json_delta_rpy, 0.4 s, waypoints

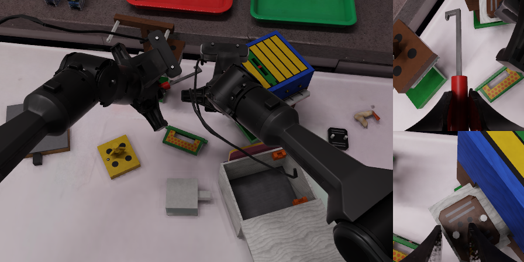R 454 10 133, 57 6 -82, 9 -100 -1, 23. L 420 135 182, 55 -24 -80, -75 -57 -34, 14. Camera 2 15 752, 51 6 -86, 11 -99 0

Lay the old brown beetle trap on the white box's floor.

{"right": {"position": {"x": -0.8, "y": 1.9, "z": 0.8}, "rotation": {"roll": 0.1, "pitch": -0.2, "yaw": -0.1}, "grip": 0.00}, "left": {"position": {"x": 0.1, "y": -0.1, "z": -0.2}, "grip": 0.00}}
